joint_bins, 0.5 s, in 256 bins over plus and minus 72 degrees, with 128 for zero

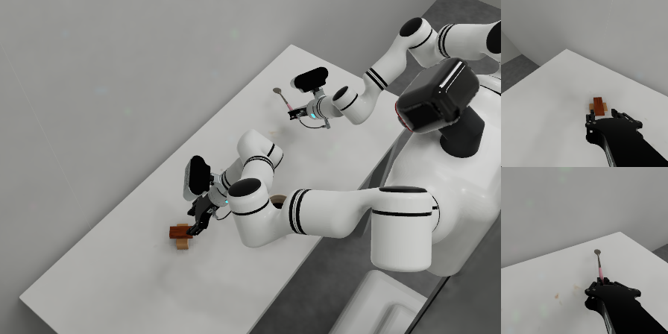R joints 53 97 18 71 14 -65 -64, 464 -262 62, 60 -30 -74, -44 -90 0, 11. L joints -62 -100 -29 -65 142 -72 -110, 453 214 92, 42 30 -86, 60 -80 2, 47. Camera -56 662 1199, 36 -48 -80, -80 -59 0

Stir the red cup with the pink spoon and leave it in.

134 116 150 146 158 118 127 0 140 141 138 91 146 133 123 117
